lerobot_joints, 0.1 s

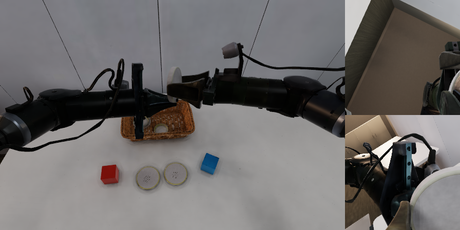R joints 22 83 -64 92 50 -78, 318 -14 414, 31 94 -12, 82 -33 -47, 76. L joints -18 87 -60 -93 60 -4, 303 7 379, 18 -97 -16, 47 -6 88, 3. Camera 5 16 688, 64 -3 -77, -5 -100 0
{"right_j1.pos": 21.8, "right_j2.pos": 83.0, "right_j3.pos": -63.6, "right_j4.pos": 91.6, "right_j5.pos": 49.8, "right_j6.pos": -77.7, "right_grip.pos": 77, "left_j1.pos": -18.3, "left_j2.pos": 87.2, "left_j3.pos": -60.5, "left_j4.pos": -93.2, "left_j5.pos": 59.8, "left_j6.pos": -4.0, "left_grip.pos": 3}

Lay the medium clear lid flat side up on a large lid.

{"right_j1.pos": 21.8, "right_j2.pos": 83.0, "right_j3.pos": -63.6, "right_j4.pos": 91.6, "right_j5.pos": 49.8, "right_j6.pos": -77.7, "right_grip.pos": 67, "left_j1.pos": -18.3, "left_j2.pos": 87.2, "left_j3.pos": -60.5, "left_j4.pos": -93.2, "left_j5.pos": 59.8, "left_j6.pos": -4.0, "left_grip.pos": 16}
